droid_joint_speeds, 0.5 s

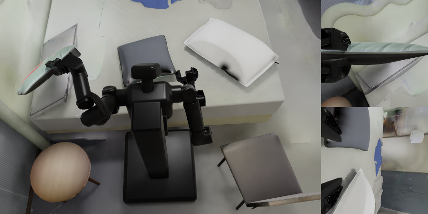R joints 44 -10 -7 -150 -11 24 4, 381 -234 215, 96 13 -24, 14 -99 2, 82. L joints 122 1 153 -140 65 38 -43, 173 565 594, 39 63 -67, -43 -51 -74, 19. Camera -817 -131 1953, 46 4 -89, -3 -100 -6

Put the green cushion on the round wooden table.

[0.00, 0.00, 0.00, 0.00, 0.00, 0.00, 0.00, 0.00, 0.29, 0.10, 0.29, -0.08, 0.95, 0.94, 0.76, 1.00]
